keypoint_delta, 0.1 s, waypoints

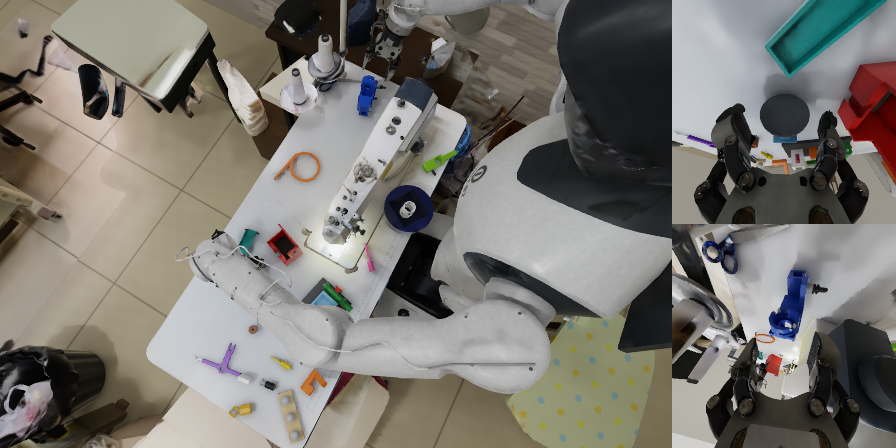R 121 856 699, -31 93 -19, 93 26 -26, 71. L -260 971 86, 4 100 -5, 81 0 58, 91. Camera 1017, 0 97 24, 100 0 0

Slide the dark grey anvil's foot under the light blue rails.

R500500499496497502504501500 L500511499506499501499499496
